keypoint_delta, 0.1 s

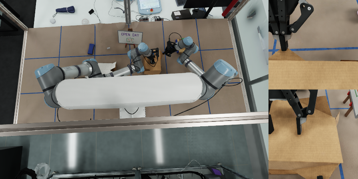R 294 1511 725, -57 82 -1, -1 0 100, 0. L 194 1500 650, 44 90 0, 0 0 -100, 61. Camera 1645, -1 98 22, 100 1 0

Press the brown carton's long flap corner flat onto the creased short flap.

R491527512501501499501501499 L499502499500500505500500496
